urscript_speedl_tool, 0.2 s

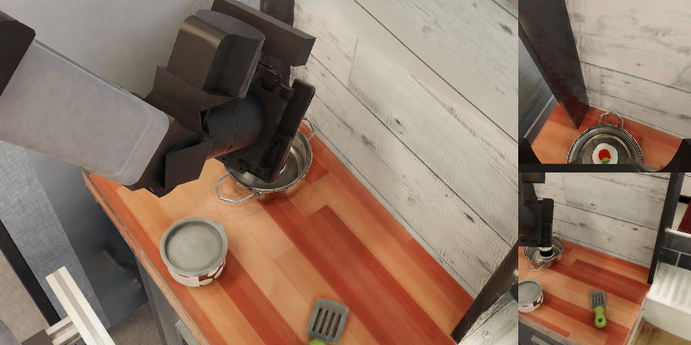R 4 615 445, 43 62 65, 83 0 -55, 50. Camera 674, 0 83 55, 100 0 0

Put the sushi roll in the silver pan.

speedl(in_tool([0.045, -0.003, -0.147, 0.00, 0.03, 0.00]), a=5)
rq_move(1)
